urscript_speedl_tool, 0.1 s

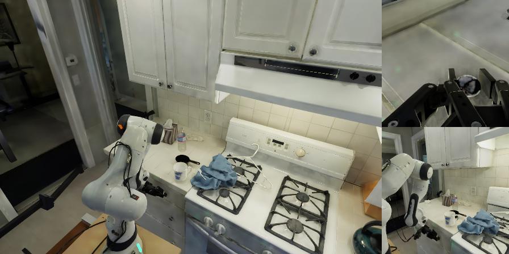R -182 1117 958, 77 63 5, -60 70 39, 32. Camera 980, 0 52 86, 100 0 0

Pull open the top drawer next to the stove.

speedl(in_tool([0.044, -0.003, -0.021, 0.00, 0.02, 0.04]), a=5)
rq_move(255)
